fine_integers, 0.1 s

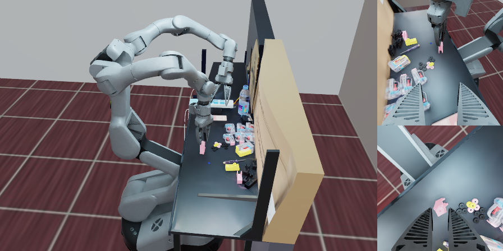R 428 -14 89, 0 0 -100, 65 76 0, 38. L 502 232 191, -16 -55 -82, -96 28 0, 85. Camera 511 -1551 1239, -9 82 -56, 99 10 0
42842,-1432,8893,10801,29469,23,3817,50227,23218,19071,15714,-20881,4928,8467

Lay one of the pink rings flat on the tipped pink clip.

42819,-1412,8880,10800,29473,34,4032,50212,23203,19063,15712,-20885,4915,8536
